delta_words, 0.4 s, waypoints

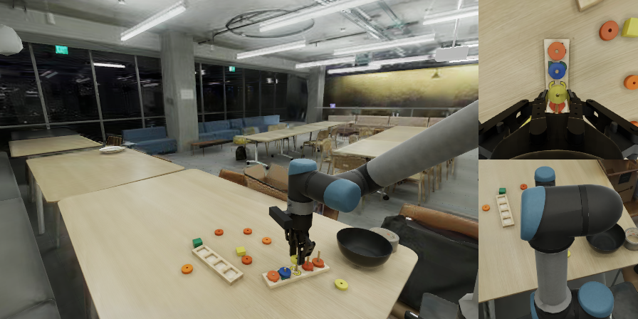R 172 471 625, 0 100 0, -34 -1 94, 34. Camera 539, 0 25 97, 100 1 0

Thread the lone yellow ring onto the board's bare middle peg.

R right 1 down 6 near 3 tipaway 0 close 34
